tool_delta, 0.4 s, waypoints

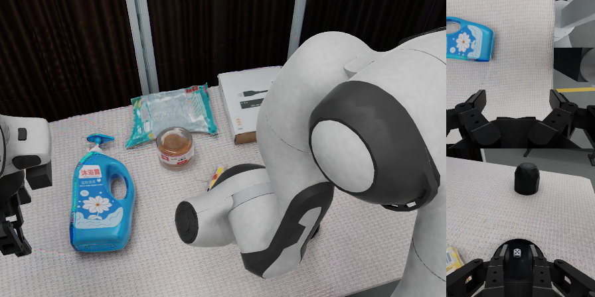R 161 901 535, 68 62 40, 52 -2 -85, 28. L -300 653 374, 2 100 -3, 25 -3 -97, 85. Camera 949, 0 78 62, 100 0 0

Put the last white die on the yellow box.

R492498523501502501501
